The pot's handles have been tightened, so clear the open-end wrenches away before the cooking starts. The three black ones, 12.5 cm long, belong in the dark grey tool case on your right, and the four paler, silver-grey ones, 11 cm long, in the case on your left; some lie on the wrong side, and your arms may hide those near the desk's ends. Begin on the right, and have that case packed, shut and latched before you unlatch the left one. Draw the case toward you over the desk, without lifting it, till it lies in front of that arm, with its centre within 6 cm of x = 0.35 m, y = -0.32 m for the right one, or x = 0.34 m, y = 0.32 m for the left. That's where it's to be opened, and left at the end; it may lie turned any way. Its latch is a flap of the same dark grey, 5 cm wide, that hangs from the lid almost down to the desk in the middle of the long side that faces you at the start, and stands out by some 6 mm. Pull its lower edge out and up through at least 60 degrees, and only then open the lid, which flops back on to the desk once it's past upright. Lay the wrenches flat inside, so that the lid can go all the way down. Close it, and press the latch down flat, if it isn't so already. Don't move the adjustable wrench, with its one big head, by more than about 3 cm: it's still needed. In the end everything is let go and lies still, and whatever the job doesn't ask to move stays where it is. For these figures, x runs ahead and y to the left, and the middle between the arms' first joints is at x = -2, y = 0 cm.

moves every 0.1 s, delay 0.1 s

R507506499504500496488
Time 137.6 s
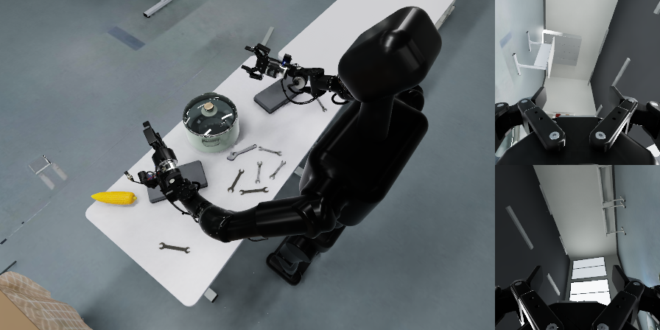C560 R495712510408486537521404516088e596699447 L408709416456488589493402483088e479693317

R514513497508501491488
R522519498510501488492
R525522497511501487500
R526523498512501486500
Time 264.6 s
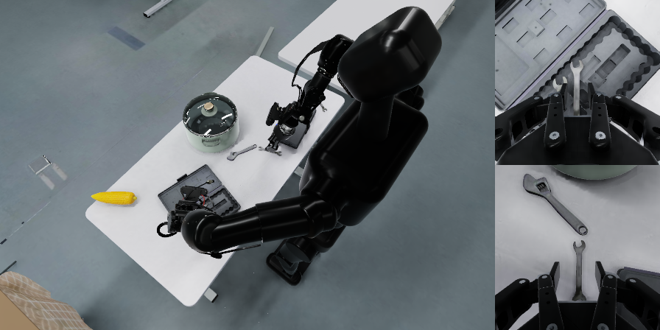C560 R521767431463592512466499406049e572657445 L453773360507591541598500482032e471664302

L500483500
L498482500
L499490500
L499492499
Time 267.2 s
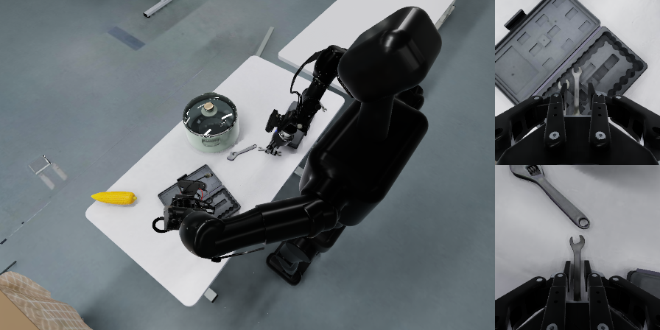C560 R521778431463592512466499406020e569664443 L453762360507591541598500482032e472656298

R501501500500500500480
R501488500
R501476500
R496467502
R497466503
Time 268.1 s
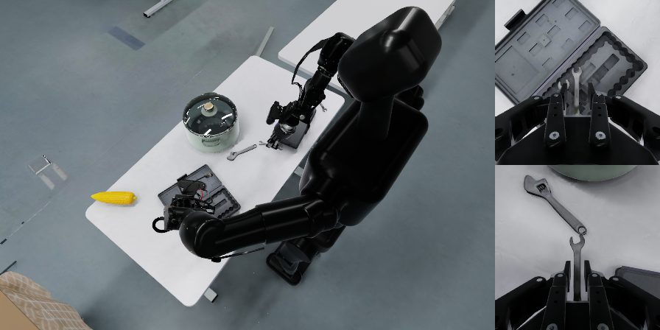C560 R521766431463592512467499406020e571654444 L453762360507591541598500482032e472656298

R499498500
R499499500
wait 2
R498499489500493500490
R496499478500487500490
R496500471500483500490
R496501469500481500490
R496500468500480500490
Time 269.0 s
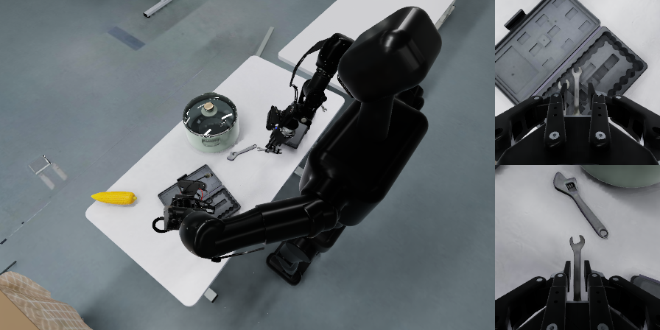C560 R519765423461592505485498401020e569654442 L453762360507591541598500482032e472656298

R496500468500481500490
R497500469501481500490e495505496
R496500469501480500490e497507498
R496502469499482499490
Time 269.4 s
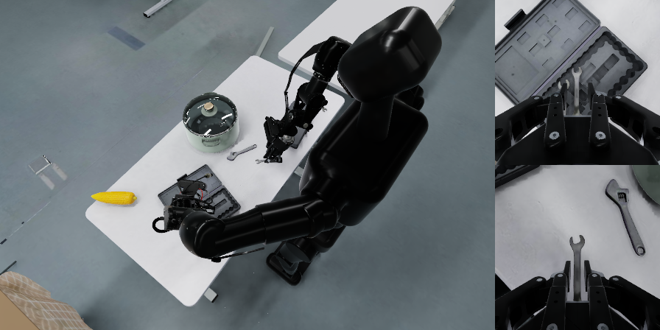C560 R517765410461592494514500401020e565654438 L453762360507591541598500482032e472656298

R496502468499482499490
R496501469500481500490 Le499497505
R496501470500480500490e495510496 Le499497506
R496507475500484500490e497518500
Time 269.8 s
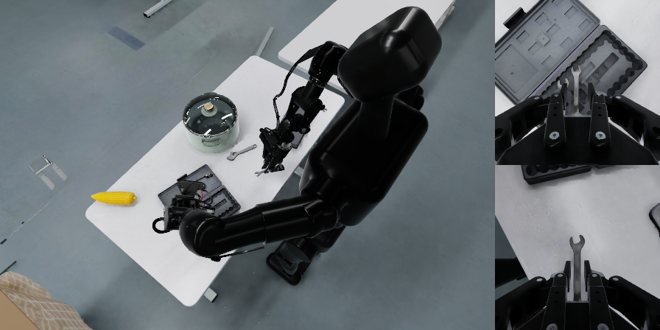C560 R515765397465592483541499409020e562656435 L453762360507591541598500482032e472656299

R498516481499489500490
R501525487500494499490
R502530493
R503525496e505532507 L509499506499502500517
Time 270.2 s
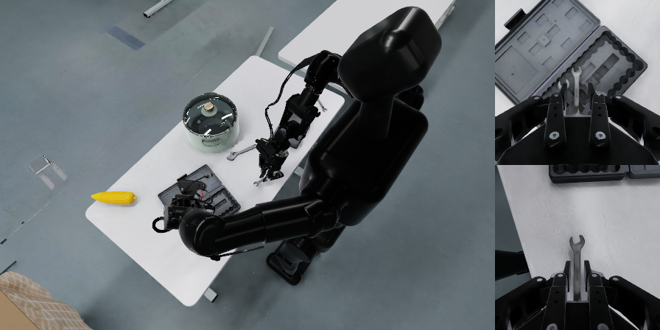C560 R514772391467592479553499415020e561663434 L453762360507591541598500482032e472655299

R503517497e510529511 L517497512499504500517
R503510500498502499514 L526496518499506500511
R502505500499501500514 L529497520499507500500
R500501500500500500511 L527497519500507500500
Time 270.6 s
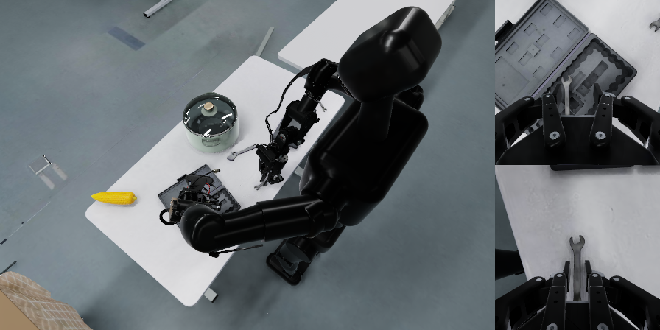C560 R514777390467592478553499415026e562671436 L460761364509592539597500477049e472654301

R501491500e508502510 L526499518500506500500
R501481500e511497513 L528500520499507501500
R502481502 L529500520499507500500
R506482511500504500511 L529502520499506500500
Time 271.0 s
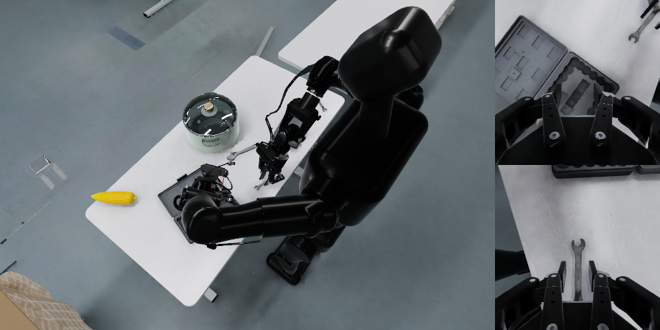C560 R514773390468592478553499415032e565671439 L471761372512592537595501468049e471654306

R509481518500507501511 L530504520499506500500
R509482520500508500507 L530504520500507500500
R512488525500510500500e523495520 L528505518499507500500
R515493531500513501500e527499522 L528507517499506500500
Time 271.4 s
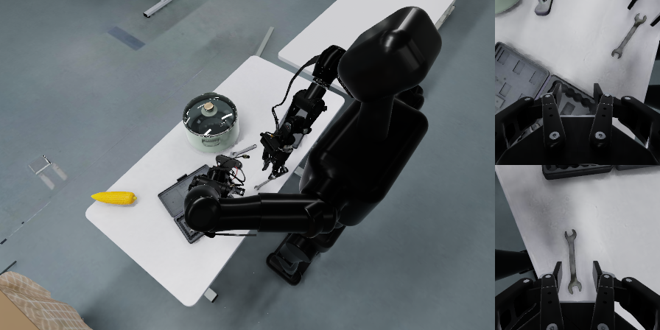C560 R518765396465592481545499411043e571666444 L483763380514593535592501460049e471656314

R519497532500514499500 L527507517499506500500
R519497531500513499500 L523507513499505500500
R519496532500513500500 L518506511499504500500
R520497532500513500500 L515505508499503500500
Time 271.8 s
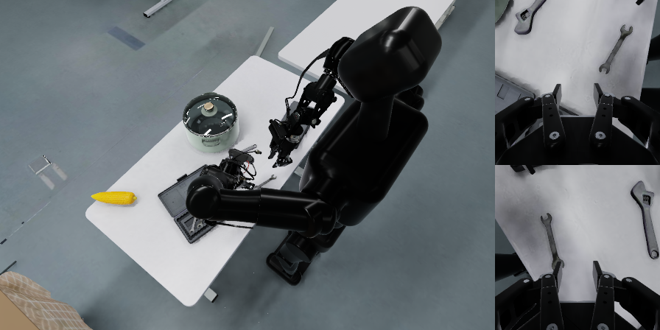C560 R524763408462592488528499404043e581664451 L492765386516593533588502453049e471658321

R519497531500514500500 L508503505
R520497532500514499500 L504501501
R519497531499513499500
R518497530500513500500
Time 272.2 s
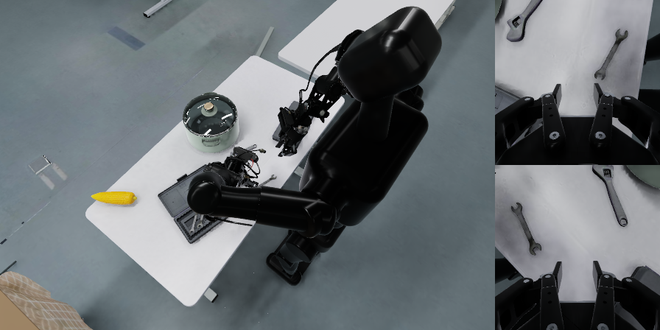C560 R532761420461592495509499400043e591662456 L495766387516593532587502452049e472660324

R517497527500512500500
R515498522500510499500e515490503
R512498518500508499500e510490501
R506497512500504500500
